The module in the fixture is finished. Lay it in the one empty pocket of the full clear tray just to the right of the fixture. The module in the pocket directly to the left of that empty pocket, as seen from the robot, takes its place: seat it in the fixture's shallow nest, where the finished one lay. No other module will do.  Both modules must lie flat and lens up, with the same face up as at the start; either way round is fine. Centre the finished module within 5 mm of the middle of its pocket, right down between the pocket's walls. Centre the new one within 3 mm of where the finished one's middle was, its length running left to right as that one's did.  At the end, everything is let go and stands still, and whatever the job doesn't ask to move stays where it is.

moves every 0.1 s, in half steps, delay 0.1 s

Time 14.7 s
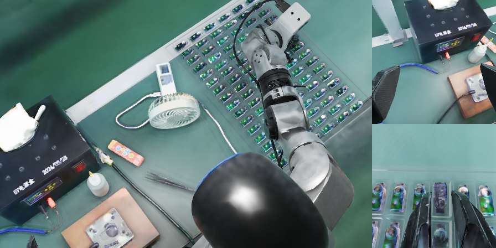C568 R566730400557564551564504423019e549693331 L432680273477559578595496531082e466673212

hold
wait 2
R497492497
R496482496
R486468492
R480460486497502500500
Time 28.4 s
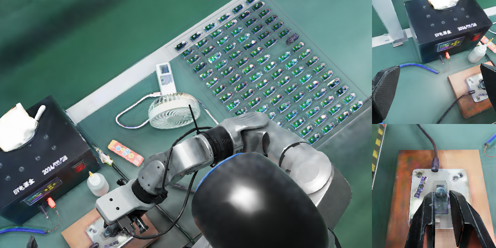C568 R465722286440565452438501579018e532694325 L432680273477559578595496531082e466673212

R499496501
R497496500
R499494499
R499494499
R499496499
R500488500
R500478500
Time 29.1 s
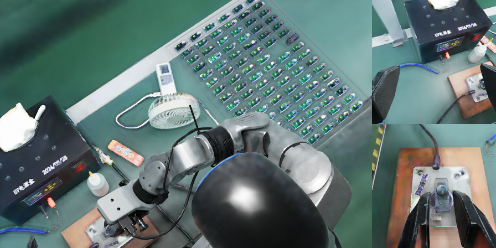C568 R465722286440564452438501579021e533694326 L432680273477559578595496531082e466673212

R504466504
R510458507
R514454508
R514452508
R514452508
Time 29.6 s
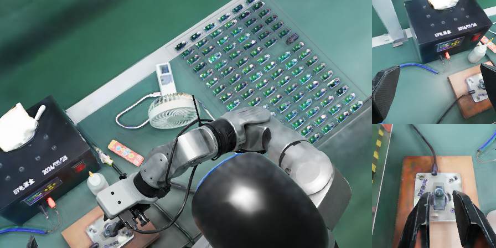C568 R466715288440564453438500579021e532691327 L432680273477559578595496531082e466673212

R516452510
R511468505
R506486503
hold
hold
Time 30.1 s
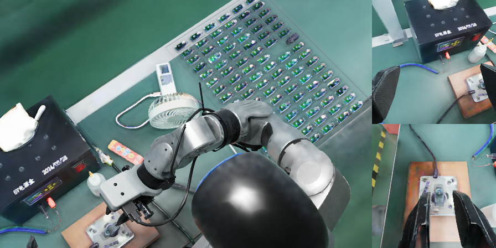C568 R468707289440564452438501579021e532689329 L432680273477559578595496531082e466673212

hold
hold
hold
hold
hold
hold
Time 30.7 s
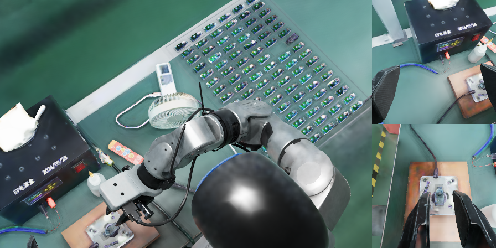C568 R468707289440564452438501579021e532689329 L432680273477559578595496531082e466673212

hold
hold
hold
hold
hold
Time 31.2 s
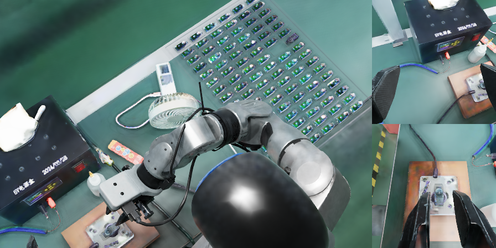C568 R468707289440564452438501579021e532688329 L432680273477559578595496531082e466673212

done
